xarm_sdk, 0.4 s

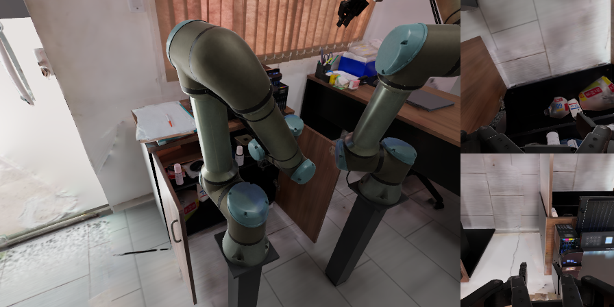R 455 -366 765, 42 2 -91, -6 100 0, 35. L 274 33 248, 38 -9 -92, 23 97 0, 88. Camera -416 548 944, 73 -33 -59, -41 -91 0
right.set_servo_cartesian([455.2, -365.9, 765.3, -179.8, 25.1, -176.6])
right.set_gripper_position(336)
left.set_servo_cartesian([274.2, 33.0, 248.0, -179.8, 23.0, 166.7])
left.set_gripper_position(850)

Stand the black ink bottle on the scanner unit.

right.set_servo_cartesian([455.2, -365.8, 765.1, -179.8, 25.1, -176.6])
right.set_gripper_position(338)
left.set_servo_cartesian([306.3, 6.0, 247.1, -178.9, 27.1, 167.4])
